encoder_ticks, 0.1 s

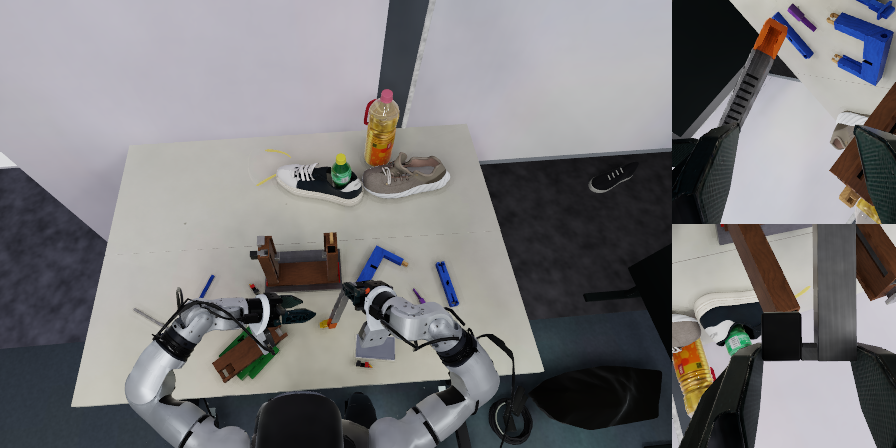R joints -75 -77 26 -12 -8 -45 72, 297 -96 280, 60 40 -69, -17 91 38, 41. L joints -80 71 -57 -5 50 -55 2, 274 12 215, 15 -85 -50, 63 48 -62, 59. Camera 36 -40 1035, 47 -3 -88, -5 -100 1
1190,1169,2348,1911,1959,1541,2866,41,1134,2853,1398,1991,2615,1420,2075,59

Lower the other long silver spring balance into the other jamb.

1081,1174,2371,1950,1959,1523,2964,0,1165,2835,1382,2046,2550,1443,2077,60
